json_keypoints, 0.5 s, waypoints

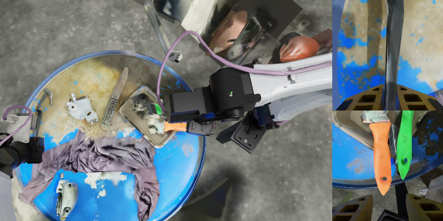R 162 -155 120, 8 4 -100, 49 -87 0, 34. L 495 166 29, 25 -28 -93, -78 -62 -3, 10. Camera 164 10 742, 12 -22 -97, -79 -61 4
{"right": {"points": [151.8, -160.2, 239.4, 148.4, -131.2, 119.9, 174.7, -178.5, 120.0]}, "left": {"points": [464.5, 199.1, 140.3, 483.3, 156.2, 28.8, 506.8, 175.0, 29.6]}}

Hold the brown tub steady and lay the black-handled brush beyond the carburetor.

{"right": {"points": [143.1, -159.6, 243.1, 137.8, -131.0, 123.5, 165.2, -178.4, 123.4]}, "left": {"points": [467.9, 197.1, 124.4, 478.5, 144.5, 14.8, 513.9, 170.8, 14.5]}}
